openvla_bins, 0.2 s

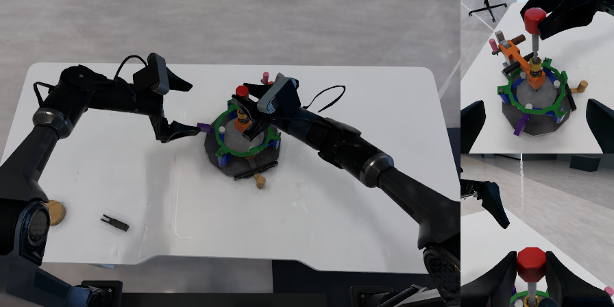R 28 -118 710, -74 -47 49, 64 -72 27, 26. L -84 -93 725, 81 8 58, 20 90 -39, 99. Camera 852, -1 -40 -92

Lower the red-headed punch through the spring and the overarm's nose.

128 130 132 128 128 128 58 128 128 128 128 128 128 255
